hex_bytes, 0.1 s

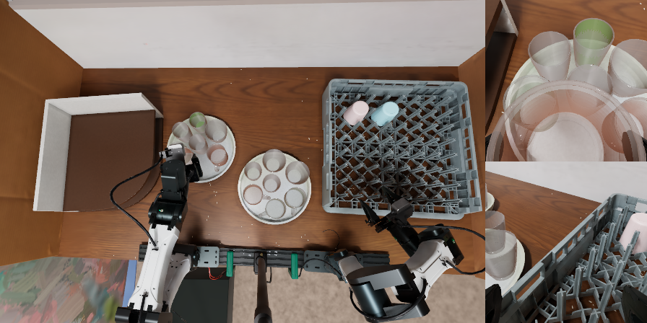R 343 835 58, -47 25 84, 87 0 49, 72. L -246 845 185, -12 66 74, 99 0 16, 71. Camera 1042, -6 98 20, 100 6 0

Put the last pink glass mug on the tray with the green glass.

80080080080080080040E7CF7F48437FD7F67FF602
